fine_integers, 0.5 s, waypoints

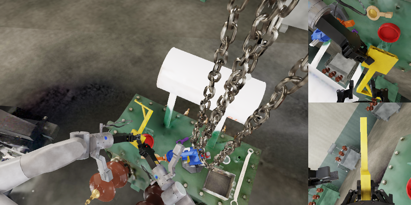R 441 202 183, 55 83 -4, 46 -35 -82, 18. L 429 225 259, 62 -38 -68, -3 86 -51, 35. Camera 149 0 1107, 47 22 -86, 43 -90 0
44104,20236,18323,-16920,-226,-9152,1797,42925,22549,25863,-2670,24049,-6435,3506

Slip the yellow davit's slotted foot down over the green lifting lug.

39633,18411,19410,-15814,-2058,-10340,0,40869,21351,26857,1815,26006,-3888,3634
